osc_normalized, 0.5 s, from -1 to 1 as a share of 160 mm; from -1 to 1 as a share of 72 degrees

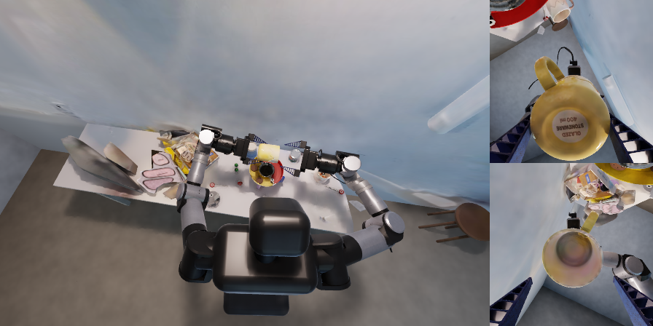R 430 -115 379, 31 93 -21, -87 18 -45, 102. L 456 -18 361, -8 -96 -27, 87 -20 44, 84. Camera -1 53 1270, 40 2 -92, 2 -100 -1

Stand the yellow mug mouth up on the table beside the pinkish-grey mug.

[0.037, 0.054, -0.017, -0.007, -0.012, 0.011, -0.99, 0.000, -0.001, 0.000, 0.000, 0.000, 0.000, 0.15]
